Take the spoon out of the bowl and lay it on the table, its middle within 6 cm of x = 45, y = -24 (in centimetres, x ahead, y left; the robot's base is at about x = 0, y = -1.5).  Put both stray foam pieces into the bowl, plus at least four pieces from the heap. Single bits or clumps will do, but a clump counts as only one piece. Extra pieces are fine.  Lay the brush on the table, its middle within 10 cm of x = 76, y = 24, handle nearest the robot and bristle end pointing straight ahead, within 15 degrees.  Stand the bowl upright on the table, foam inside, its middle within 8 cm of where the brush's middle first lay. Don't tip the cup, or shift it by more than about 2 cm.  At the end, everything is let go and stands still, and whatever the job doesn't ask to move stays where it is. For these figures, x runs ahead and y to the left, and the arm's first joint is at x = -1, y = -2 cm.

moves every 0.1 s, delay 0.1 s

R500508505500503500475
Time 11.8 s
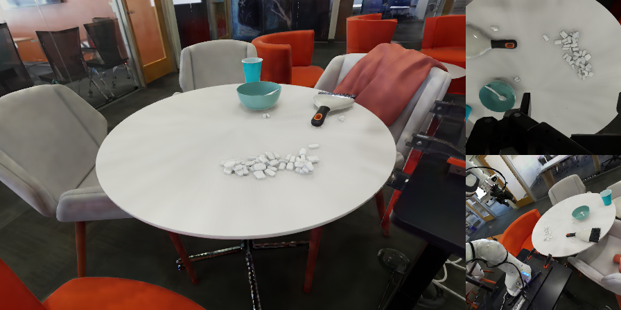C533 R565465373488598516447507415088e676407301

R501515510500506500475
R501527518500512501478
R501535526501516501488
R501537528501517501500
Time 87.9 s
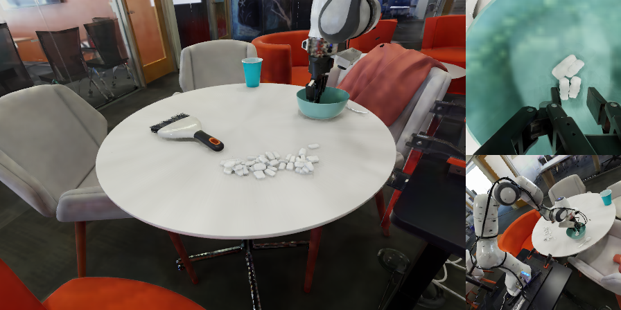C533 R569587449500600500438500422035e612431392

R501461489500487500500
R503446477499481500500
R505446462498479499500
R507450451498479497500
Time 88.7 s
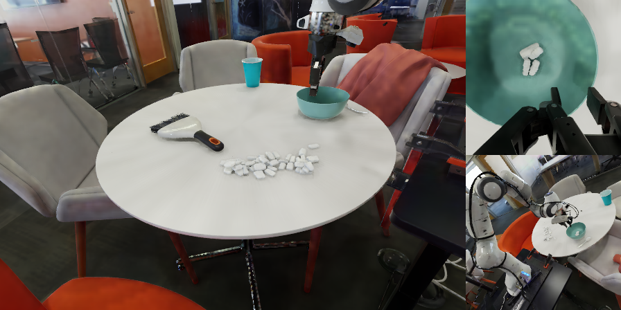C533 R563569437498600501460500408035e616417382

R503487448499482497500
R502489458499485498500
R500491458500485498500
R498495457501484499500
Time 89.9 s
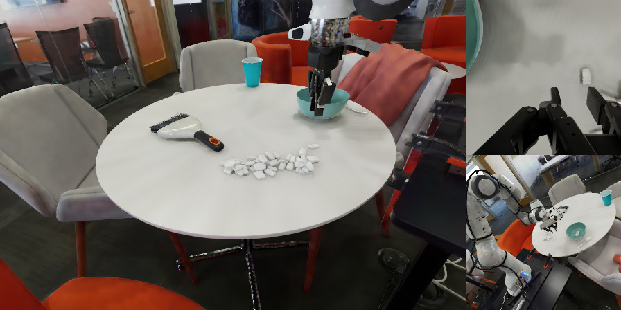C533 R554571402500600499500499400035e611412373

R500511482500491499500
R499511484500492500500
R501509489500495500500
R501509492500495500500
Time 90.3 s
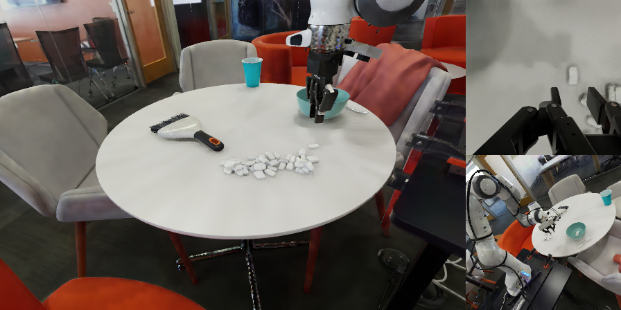C533 R553573397500600499508499400035e608413372

R502508493500496500500
R501508493501495500500
R501509493501495500500
R501509493501495500500
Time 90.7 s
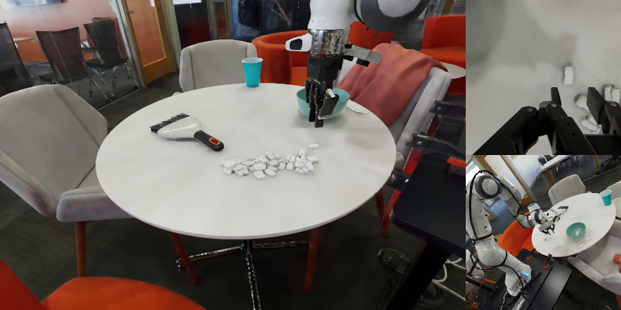C533 R552575395500600499512499401035e607414373

R501510494500496500500
R502508496
R502506499
R502504501
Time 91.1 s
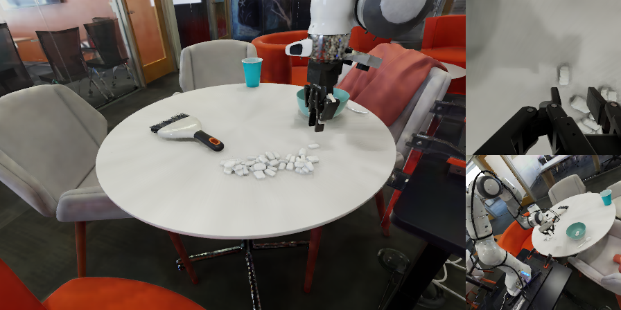C533 R552577393500600499515499401035e605416373

R502502501
R501502501
R501501501
hold
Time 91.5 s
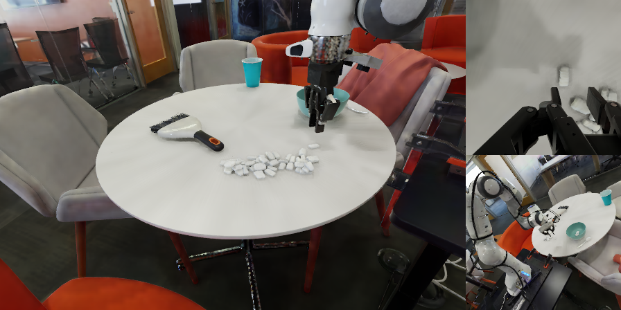C533 R552578394500600499515499401035e605416373

hold
hold
hold
hold
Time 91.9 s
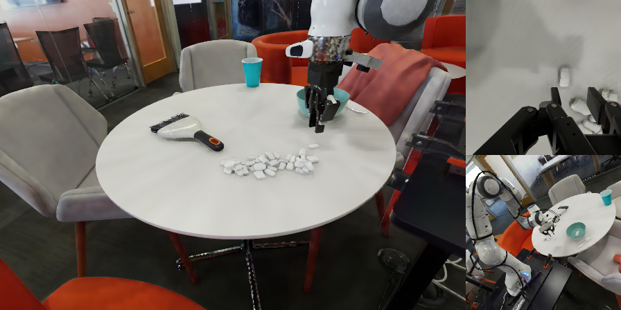C533 R552578394500600500516500401035e604416373

hold
hold
hold
R501509499
R501519499
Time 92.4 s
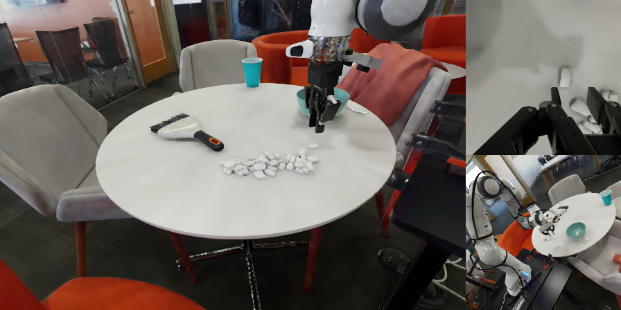C533 R552578394500600500516500401035e604416373

R501525498
R500527498
R497525500
R496517502
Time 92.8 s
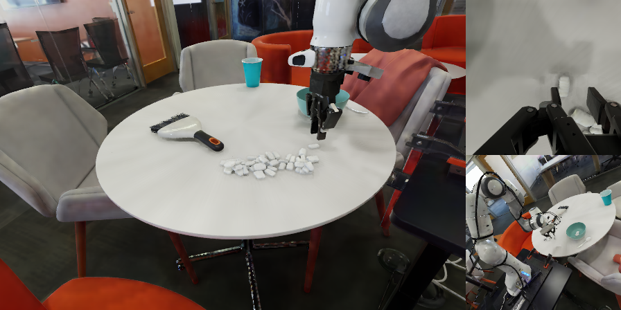C533 R554584393500600499517499401035e600420374

R495514503
R495512503
R495511502
R496509501
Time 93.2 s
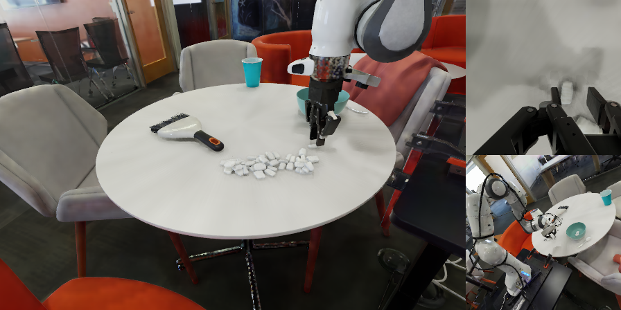C533 R554588393500600499518499402035e597423376

R496509501
R496509501
R496509501
R496508501
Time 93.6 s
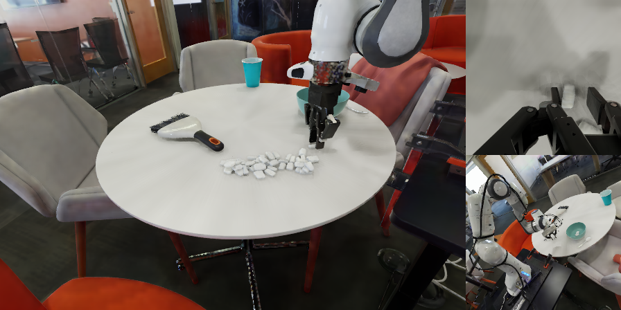C533 R554590393500600499518499402035e596425376

R496506501
R496504501
R496502501
R496501501
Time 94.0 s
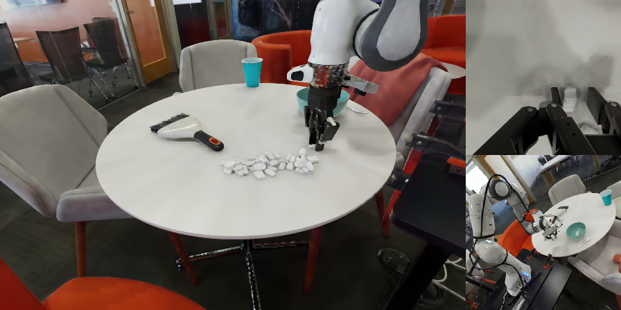C533 R553592393500600499518499402035e595426377

R496501501
R498501500
hold
hold
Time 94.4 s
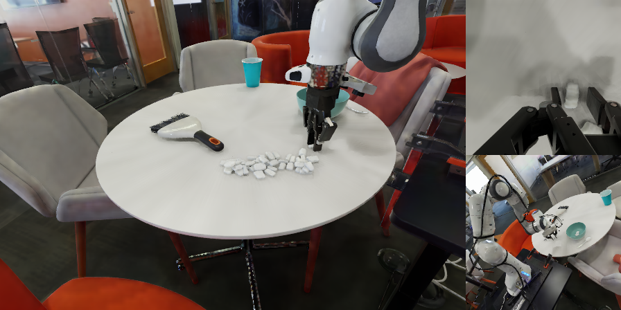C533 R552592393499600500516500401035e594427377

hold
hold
R501500501500500499466
R501500501500500499466
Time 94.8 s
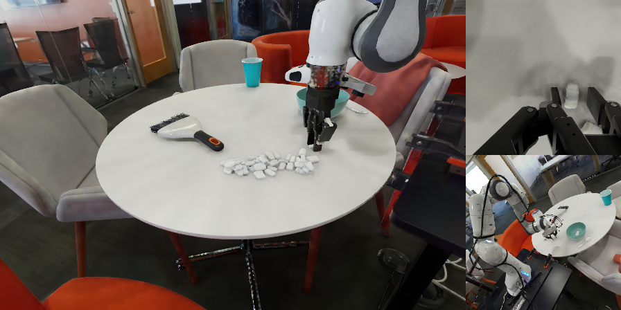C533 R552592393499600500516500401033e594427377

R501500501500500499470
R502501501500500499479
R502501501500500499490
R502501501500500499491
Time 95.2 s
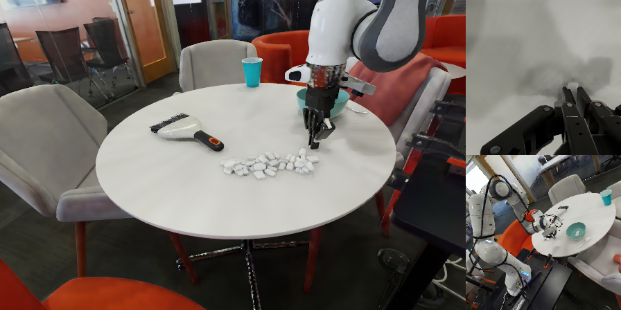C533 R552592393499600500516500401010e594427377

R502491501500500499491
R502481501500500499491
R507463512500502499491
R511445523500504500491
R520436540500505500491
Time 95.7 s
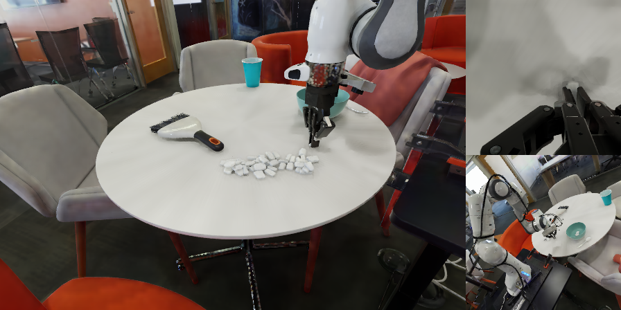C533 R552589395501600500515500401010e597425377

R530433552500505500491
R534445551500504500491
R533459543499503501491
R529470535499502501491
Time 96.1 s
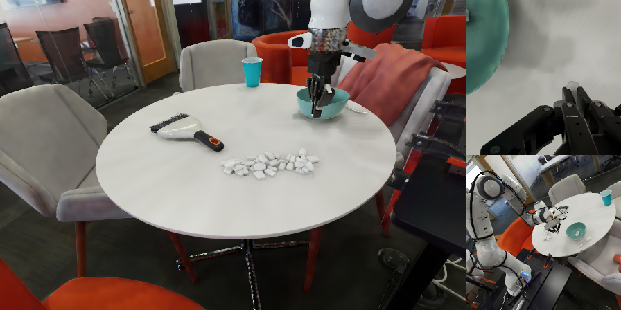C533 R558575412501600501507501400010e611416378

R521479521
R518485523498501500491
R517488528498501500491
R518489536499502501491
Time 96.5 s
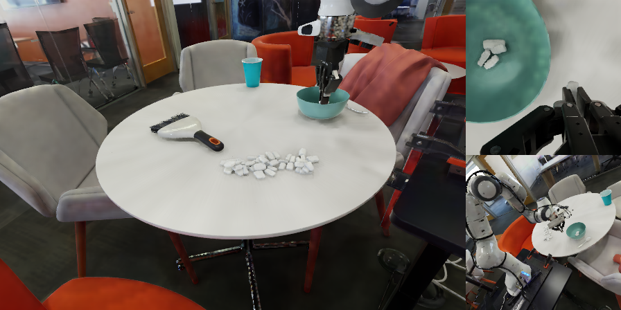C533 R566571422501600501504501400010e618414379

R515491531
R515498532499501501491
R515505533498501501491
R515510537498502501491
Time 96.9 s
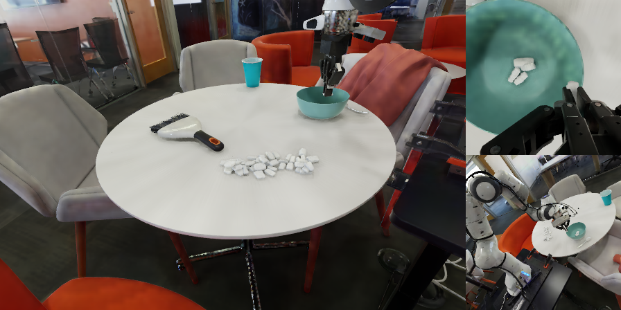C533 R572569432501600502500502400010e621414381

R512511532
R511517531498501502491
R509521527498501502491
R508522525
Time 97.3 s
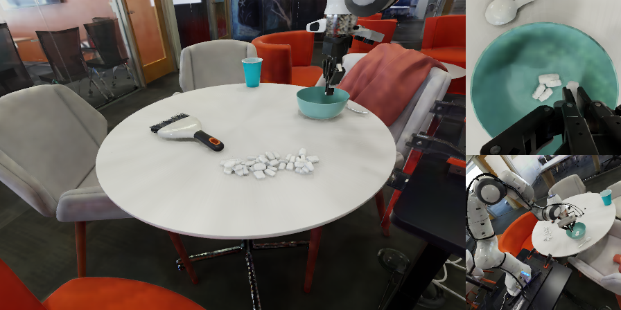C533 R577573441501600501497501400010e623418386

R505518520498500502491
R502517516
R500515512499500502491
R499514510
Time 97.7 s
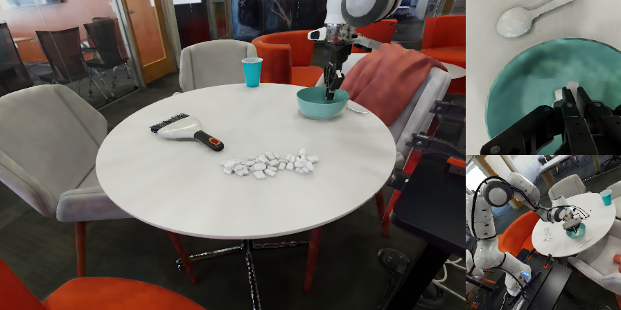C533 R580579447502600500495500400010e623424391

R498511508
R497510506
R496508505
R496508505
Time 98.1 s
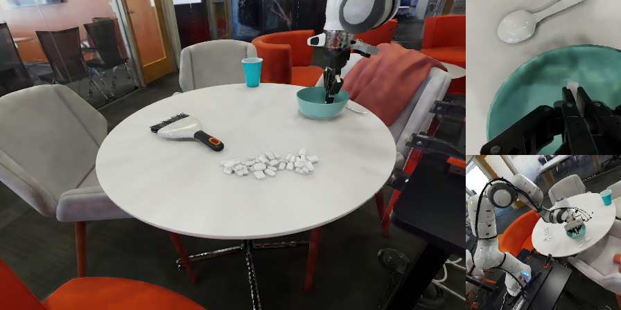C533 R581583448502600499494499400010e623427394

R495505505501498502491
R495505505501498502491
R494505505502498503491
R494503504502498503491
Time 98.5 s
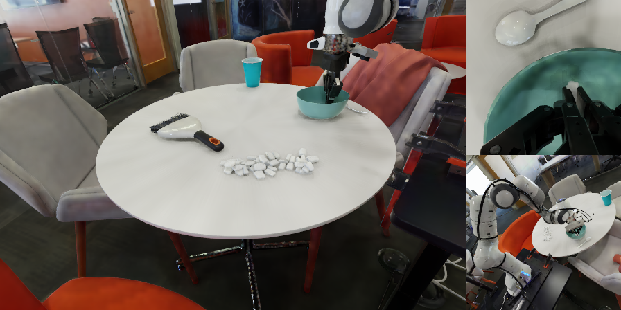C533 R581585448502600498493498400010e622429395

R495501504502498503491
R495500504502498503491
R495498505502498502491
R494498505502498502491
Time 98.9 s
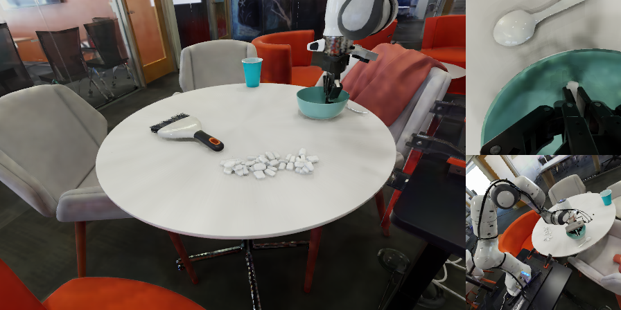C533 R581587448502600498493498400010e622430395

R494498505502498502491
R495498503501498502491
R498499502
hold
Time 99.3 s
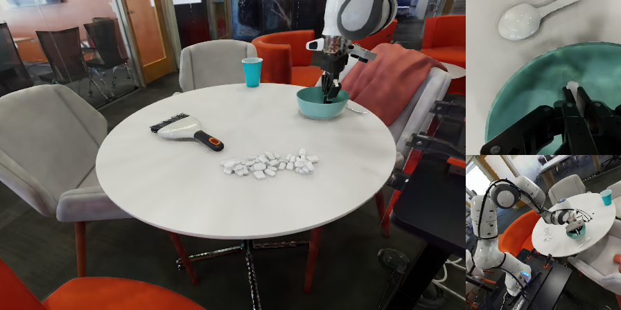C533 R580586449501600500495500400010e622430395

hold
hold
hold
hold
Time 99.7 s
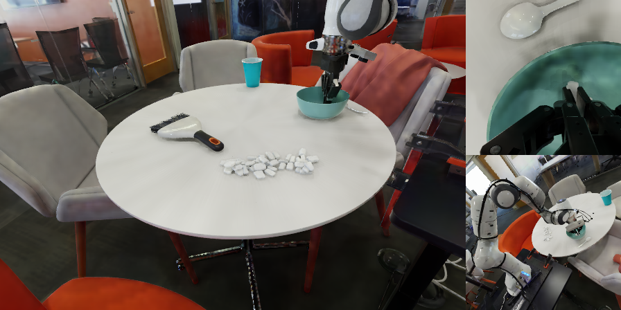C533 R580586449501600500495500400010e622430395

R500499499500500500517
R500499499500500500517
R500498499500500500516
R500497499500500500507
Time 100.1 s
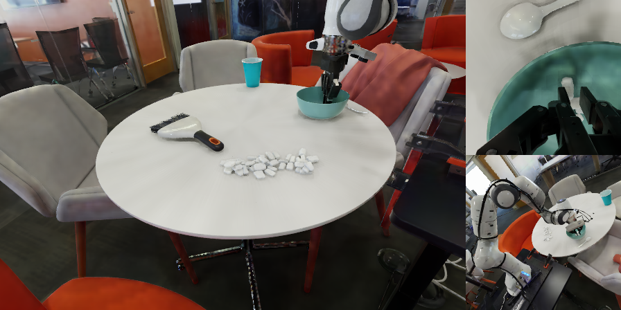C533 R580586449500600500495500400023e622430395

R499488499
R499479498
R488464489500501500500
R479451479500503500500
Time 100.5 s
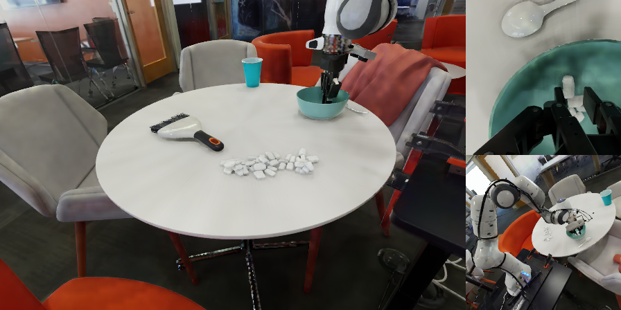C533 R579585450500600500495500400027e621429394

R473451467499503499500
R474455459498504498500
R475462455498505497500
R485473463498505496500
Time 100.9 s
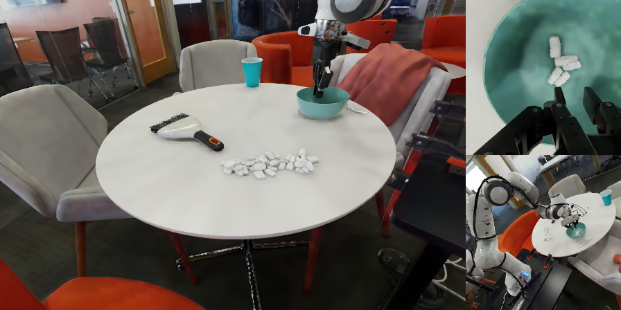C533 R568574445497600501494501400027e620423389

R486478464498505496500
R484481464499505496500
R479481460499505496500
R485483466499505496500
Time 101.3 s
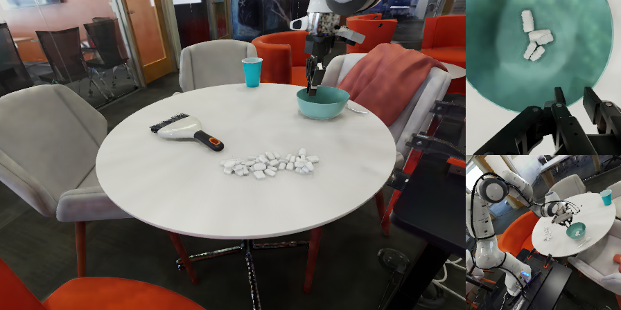C533 R560570437497600501492501400027e617419384

R484484465499505496500
R483486464499505496500
R479487461499506496500
R485488467499505496500
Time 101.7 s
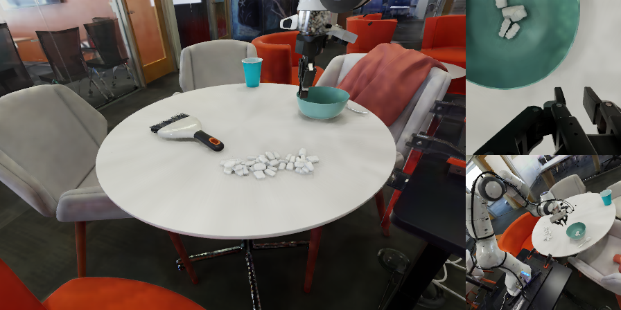C533 R551568429497600501489500401027e613417381

R484489466499505496500
R483490465499505496500
R480492462499506496500
R485492468499505496500
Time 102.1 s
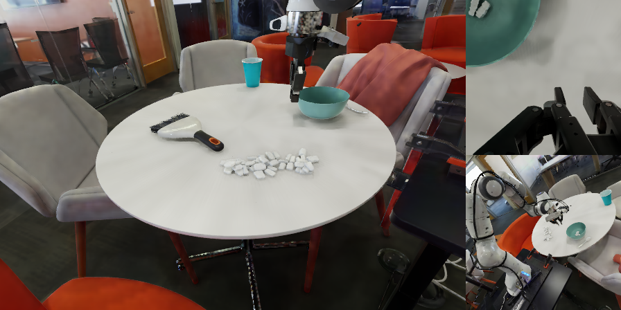C533 R542568421497600500487500401027e609417378

R483494468499505496500
R482496468500505496500
R477498466500506496500
R482498473500505496500
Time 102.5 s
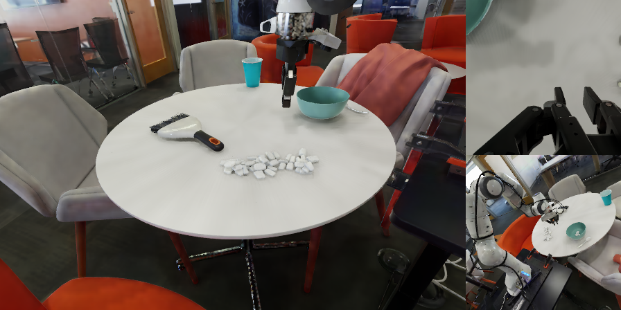C533 R535567412497600500484499401027e604417375

R480502474500505496500
R479505474500505496500
R475509471500506496500
R480508477500505496500
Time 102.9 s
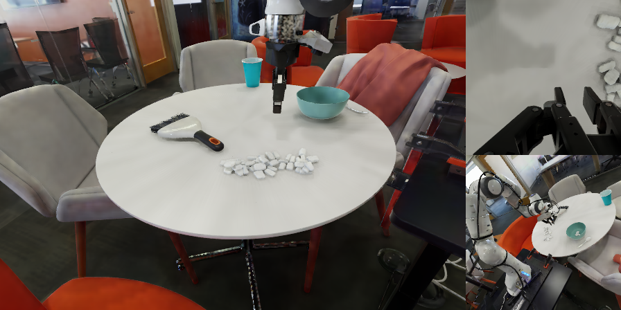C533 R527567403497600500482499402027e600417371

R479510476500505496500
R477512476500505496500
R476513475500505496500
R481511480501505496500
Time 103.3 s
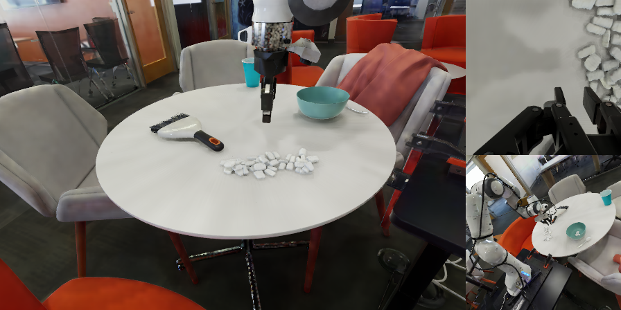C533 R519570395497600499479499402027e595420369

R483512483501504496500
R487511487501504496500
R488510489501504496500
R490509490501504496500
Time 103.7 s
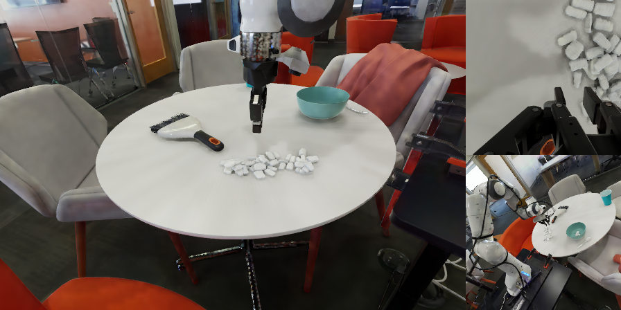C533 R512573389497600499478498403027e590423367

R494506494501503496500
R496506495501503496500
R498505496501503496500
R498506496501503496500
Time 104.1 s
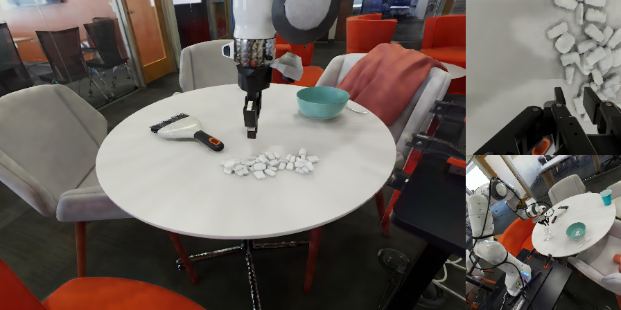C533 R509575387497600499477498403027e587426367

R498506496501502496500
R499507496501502496500
R499508497501502496500
R500506499501502496500
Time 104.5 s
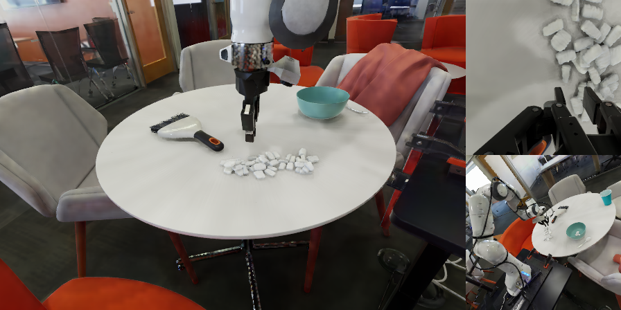C533 R508577385497600499477498403027e586427367

R501504500502503496500
R502502501502503496500
R503500501502502496500
R503500500501502497500
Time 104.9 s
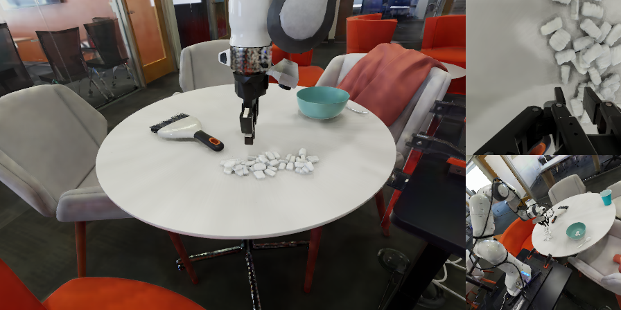C533 R507578385497600499476498403027e585428367

R503499500501502497500
R503499501501502497500
R502499501
hold
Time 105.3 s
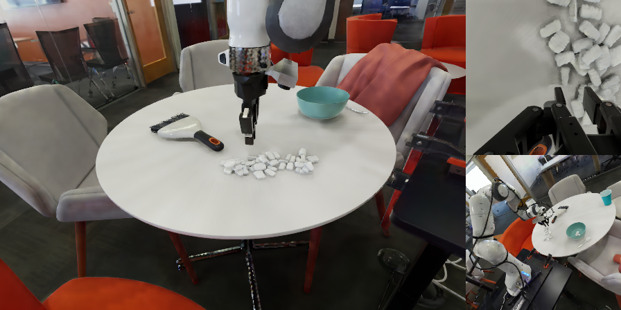C533 R508578385499600499474499403027e585428366

hold
hold
hold
hold
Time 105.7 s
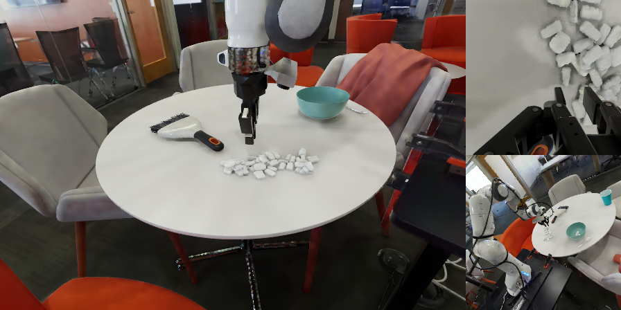C533 R508578385500600500474500403027e584428366

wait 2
R502509498
R503518497
R503525497
R500527497
R496526499
R493518500500500503500
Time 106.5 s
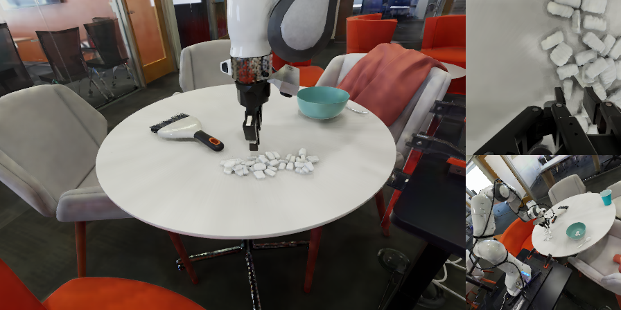C533 R511583384503600499474500403027e583431366

R492515501501500503500
R492513501501500503500
R492513500501500504500
R492511500500500504500
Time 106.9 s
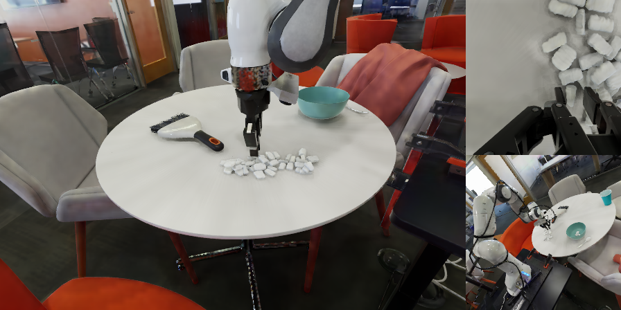C533 R511587384503600500475501403027e581434367

R493511500500500504500
R493511501500500503500
R493511501500500503500
R494511500500500503500
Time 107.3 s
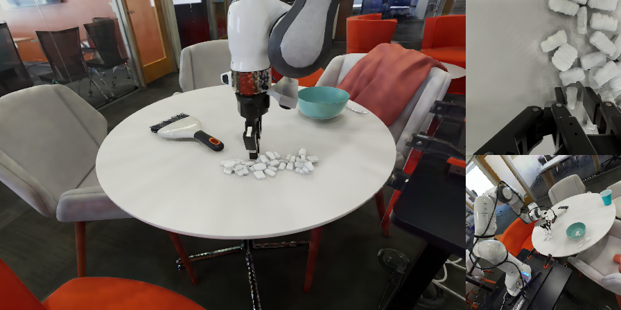C533 R510589384503600500475500403027e580435367

R494509500500500503500
R494507500500500503500
R493505500500500503500
R493504500500500504500
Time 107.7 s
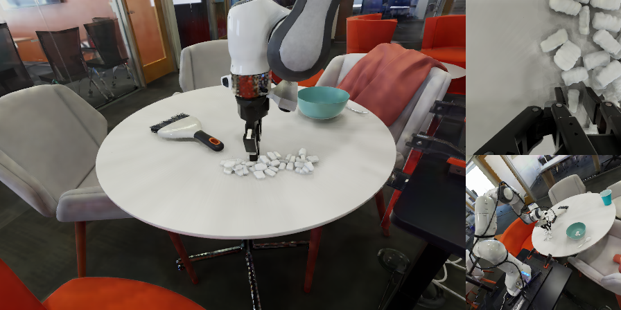C533 R510591384503600500474500403027e579436367

R494504500500500503500
R494504499500500503500
R496504499
R497503500
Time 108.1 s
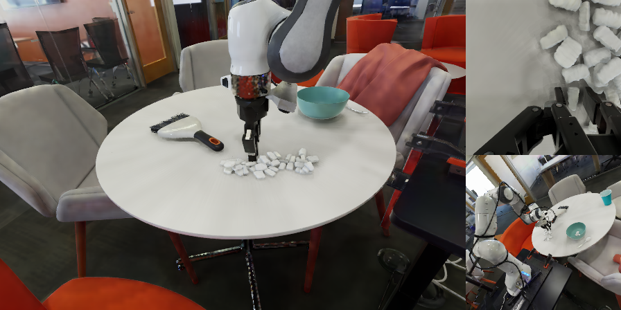C533 R509591384502600500474500403027e579437367

R498501500
hold
hold
hold
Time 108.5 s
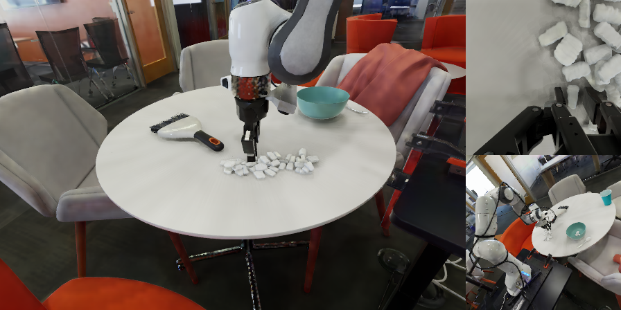C533 R509592384500600500474500403027e579437367

R500501500500500500474
R500501500500500500474
R500501500500500500477
R501501501500500500487
